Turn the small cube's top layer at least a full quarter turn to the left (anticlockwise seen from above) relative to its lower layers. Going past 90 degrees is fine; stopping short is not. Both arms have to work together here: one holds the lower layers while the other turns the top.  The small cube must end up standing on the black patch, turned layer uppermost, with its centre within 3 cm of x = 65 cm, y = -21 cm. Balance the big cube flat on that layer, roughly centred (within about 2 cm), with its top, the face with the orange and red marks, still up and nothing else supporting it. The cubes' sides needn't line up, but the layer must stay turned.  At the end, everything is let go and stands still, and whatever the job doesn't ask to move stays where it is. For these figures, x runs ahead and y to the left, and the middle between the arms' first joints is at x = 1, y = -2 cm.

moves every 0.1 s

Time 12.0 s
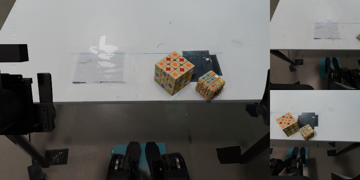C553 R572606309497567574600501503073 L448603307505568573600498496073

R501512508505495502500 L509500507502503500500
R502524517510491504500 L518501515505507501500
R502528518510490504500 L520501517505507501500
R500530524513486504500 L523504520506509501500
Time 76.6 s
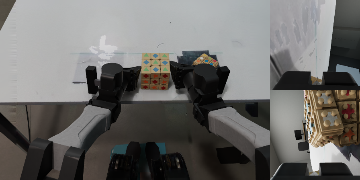C553 R524641383489522597496597478000 L506649381524527593503404527000

R491514494495496498500 L510494498502503499500
R491514494495496499500 L509494498502503499500
R492513494496496499500 L509494498502503499500
R492513494496496499500 L509494498502503499500
R492513494496496499500 L509494498502503499500
R492513494496496499500 L508494498502503499500
R492513494496496499500 L508494498502503499500
R492513494496496499500 L508494499502503499500
R492513494496496499500 L508494499502503499500
R492513494496496499500 L508494499502502499500
R492513494496496499500 L507495499502502499500
R492513494496496499500 L507495498502502499500
R492513494496496499500 L507495498502502499500
R492513494496496499500 L507495498502502499500
R491513494496496499500 L507495499502502499500
R492513494496496499500 L507495498502502499500
R492513494496496499500 L507495499502502499500
R492513494496496499500 L507495498502502499500
R492513494496496499500 L507495499502502499500
R491502494497496499500 L507488499503503499500
R491491494498496499500 L508480499504503499500
R491483490499494499500 L508470498505503499500
R490475485500492499500 L507461497506503498500
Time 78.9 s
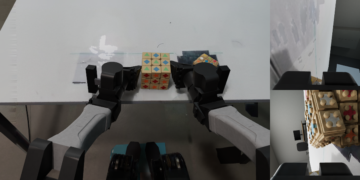C553 R524642383490524597497597476000 L507648381524528593503404528000

R490466482502489499500 L507453496507503498500
R489458480504486500500 L507444494508502498500
R487449480506482502500 L506435494510500498500
R485441481508479503500 L505429493511498497500
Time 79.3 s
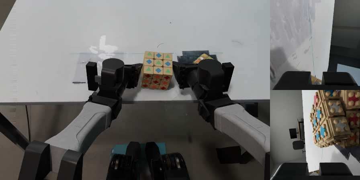C553 R526640381486529595501596471000 L508643381524527593504404527000

R483435482510477504500 L504429493512496497500
R480428484512476505500 L503437492510495498500
R482422489516482507500 L499462494505496499500
R488416495519488508500 L492492499500495500500
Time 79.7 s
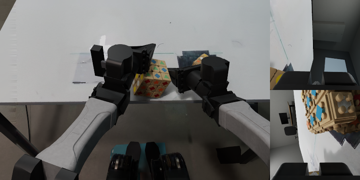C553 R517641373464536586507593464000 L520616375532508594499400509000

R503419504521497507500 L471522509494490503500
R522427511519505506500 L450540520489485505500
R533431517519510505500 L437542526489481505500
R537432519519512504500 L438542526489481505500
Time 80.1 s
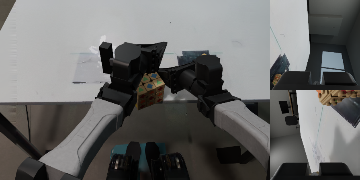C553 R512638371456533583508594466000 L523614373536506593498400507000

R534433518518512504500 L446541522489483505500
R524431514518506504500 L460530515491484505500
R511438508516500504500 L478515507494486504500
R501464503511497503500 L491507502498490502500
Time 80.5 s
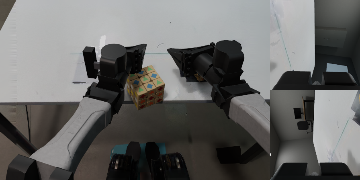C553 R520619375461518590503598481000 L510621379522514597500401514000

R496493499505497502500 L498505500500493501500
R495515498501497501500 L500506499501494501500
R495522499 L498505500502494501500
R496526499 L497501501504494500500
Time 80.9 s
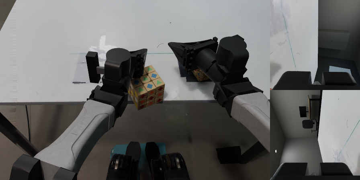C553 R520615375459513590502599486000 L511625378519517597501402517000

R496525500 L497496502505495500500
R496524500 L498492502505496499500
R496523500 L499490502505497499500
R497523500 L499491502504497499500
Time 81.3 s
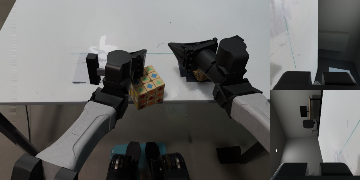C553 R520615375459513590502599487000 L510625378517516597501401516000

R497524500 L499492501504498499500
R497525500 L500493501504498499500
R497523501 L500494501503498500500
R497517502 L500495501
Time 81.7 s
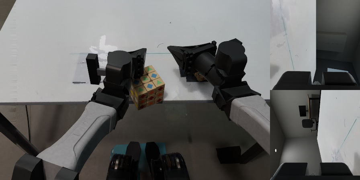C553 R520618375458514590502599486000 L510624378516514598501401514000

R497513502 L500497500
R498510502 L499498500
R498507501
R499503500
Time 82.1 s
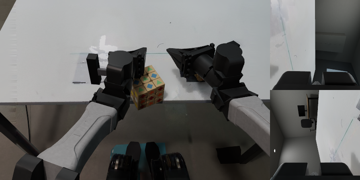C553 R520621375458515590502599485000 L510624378515513598500401513000

hold
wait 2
R502500497497501500500 L486495495497502500500
R505501494493503499500 L473491489494504499500
R507501491489504499500 L464487483491506499500
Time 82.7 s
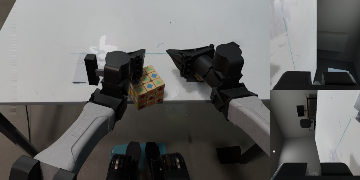C553 R520623375458517589502598482000 L507624377517516597501401516000

R507499491490504499500 L468484486492504499500
R510494487488505498500 L470486481489504498500
R512487484487506498500 L475497474484506497500
R512482485489506498500 L484506474483507498500
